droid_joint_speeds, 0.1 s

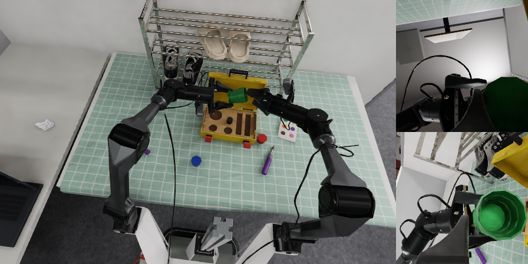R joints 3 91 -69 84 50 -34, 408 -116 293, 55 79 -28, 20 -45 -87, 75. L joints -17 116 -95 -84 60 -66, 424 -35 253, 14 -97 -22, 97 9 21, 55. Camera -117 40 910, 50 3 -87, 11 -99 3

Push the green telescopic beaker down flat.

[0.00, 0.00, 0.00, -0.01, 0.00, 0.00, 0.25, 0.00, 0.01, -0.01, 0.02, -0.01, 0.00, 0.86]
